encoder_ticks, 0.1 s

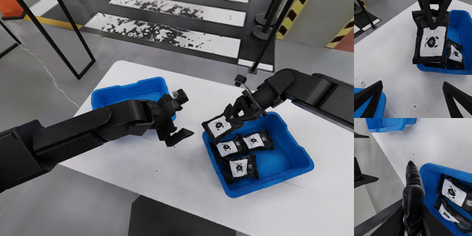R joints -41 49 63 -99 -108 -12 66, 454 -142 173, -24 68 -69, 23 -65 -72, 18. L joints 33 -37 -67 111 44 -5 -39, 447 2 179, 27 -74 -62, -94 -34 0, 90. Torso joints 41. Base. Camera 217 24 600, 50 0 -87, 0 -100 0
1585,2603,2765,921,817,1916,2800,18,2426,1630,1286,3316,2551,1987,1605,90,41,0,0,2048

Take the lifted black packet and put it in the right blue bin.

1598,2657,2761,907,822,1928,2800,10,2426,1616,1290,3327,2556,1987,1604,92,41,0,0,2048
